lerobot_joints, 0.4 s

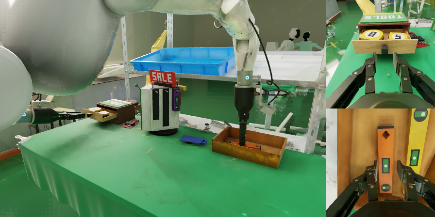R joints 119 -68 -155 26 -30 -64 162, 455 -386 29, 1 -7 -100, -99 -15 0, 38. L joints 19 66 -9 -63 -3 62 71, 255 350 83, 97 -8 -24, -9 -100 -1, 33. Camera -435 -534 422, 82 49 -28, 51 -86 0
{"right_j1.pos": 118.9, "right_j2.pos": -67.9, "right_j3.pos": -155.1, "right_j4.pos": 26.3, "right_j5.pos": -29.5, "right_j6.pos": -63.6, "right_j7.pos": 161.6, "right_grip.pos": 39, "left_j1.pos": 19.3, "left_j2.pos": 66.3, "left_j3.pos": -9.3, "left_j4.pos": -63.0, "left_j5.pos": -3.2, "left_j6.pos": 62.5, "left_j7.pos": 71.2, "left_grip.pos": 34}

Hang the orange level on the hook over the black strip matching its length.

{"right_j1.pos": 117.0, "right_j2.pos": -68.6, "right_j3.pos": -154.5, "right_j4.pos": 24.1, "right_j5.pos": -29.1, "right_j6.pos": -63.7, "right_j7.pos": 161.0, "right_grip.pos": 40, "left_j1.pos": 19.3, "left_j2.pos": 66.3, "left_j3.pos": -9.3, "left_j4.pos": -63.0, "left_j5.pos": -3.2, "left_j6.pos": 62.5, "left_j7.pos": 71.2, "left_grip.pos": 36}
